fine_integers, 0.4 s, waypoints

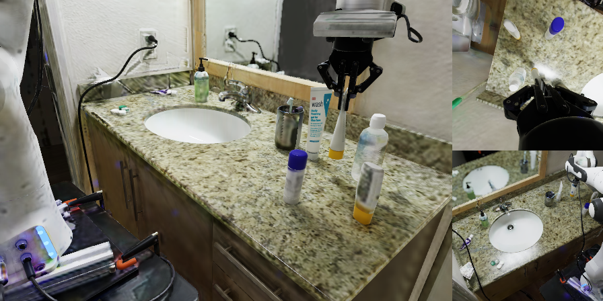R 569 -335 184, 2 -3 -100, -27 96 -3, 9. Camera -89 -585 377, 67 60 -43, 68 -74 2
56947,-33502,18379,-4219,30938,-453,949

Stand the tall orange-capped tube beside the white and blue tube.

62330,-32299,14590,-8737,30174,-132,0
